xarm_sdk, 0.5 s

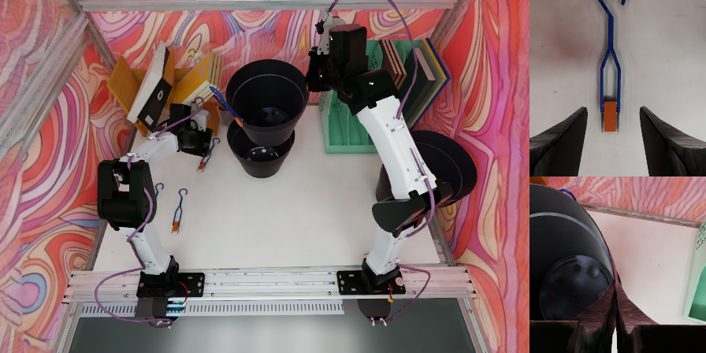R 471 -107 385, 87 28 -39, 25 -96 -13, 1. L 458 248 75, 56 -19 -80, -31 -95 1, 48. Camera -111 15 849, 50 0 -86, -1 -100 -1
right.set_servo_cartesian([470.9, -106.7, 384.8, -161.5, -65.5, -2.2])
right.set_gripper_position(9)
left.set_servo_cartesian([458.2, 247.8, 74.6, 179.5, -36.5, -17.6])
left.set_gripper_position(436)

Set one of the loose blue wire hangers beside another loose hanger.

right.set_servo_cartesian([461.7, -89.6, 385.3, -154.1, -64.4, -5.9])
right.set_gripper_position(0)
left.set_servo_cartesian([473.3, 248.4, 78.4, 180.3, -40.6, -18.6])
left.set_gripper_position(439)
